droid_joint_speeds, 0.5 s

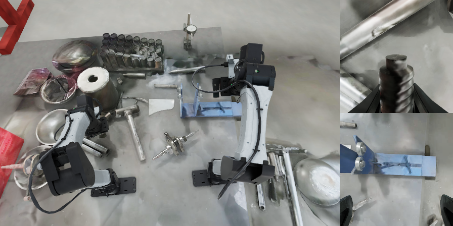R joints -14 77 99 -84 -6 -11, 275 -282 302, 47 -2 -88, -3 -100 1, 98. L joints 12 81 52 -51 -1 -3, 255 285 66, 15 4 -99, 26 -97 0, 33. Camera -116 -34 873, 48 -2 -88, -9 -100 -2

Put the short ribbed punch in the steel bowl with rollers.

[0.00, 0.00, 0.00, 0.00, 0.00, 0.00, 0.00, 0.00, 0.00, -0.02, 0.02, 0.00, 0.00, 1.00]
